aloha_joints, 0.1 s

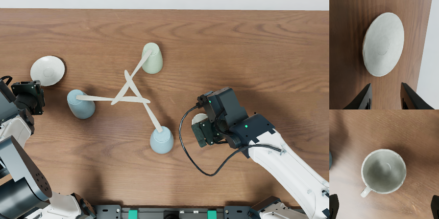R joints 29 77 48 -38 0 0, 263 -108 107, 34 19 -92, 47 -88 0, 91. L joints 32 98 46 9 23 -70, 389 427 88, 78 5 -62, 62 2 78, 29. Camera 28 35 899, 34 -1 -94, 0 -100 1
[0.558, 1.704, 0.802, 0.158, 0.405, -1.221, 0.32, 0.502, 1.338, 0.844, -0.668, -0.006, 0.000, 1.00]

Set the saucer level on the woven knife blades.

[0.559, 1.709, 0.799, 0.161, 0.409, -1.242, 0.33, 0.502, 1.338, 0.844, -0.668, -0.006, 0.000, 1.00]
